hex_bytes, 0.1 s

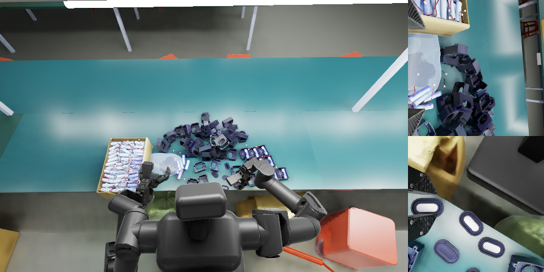R 188 1281 430, -14 99 -9, -53 1 85, 31. L -256 1087 472, 10 56 82, 99 3 -14, 108. Camera 1317, -1 86 52, 100 1 0

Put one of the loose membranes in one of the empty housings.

7B37DC7A98207FF76EBD4800800800800800800000
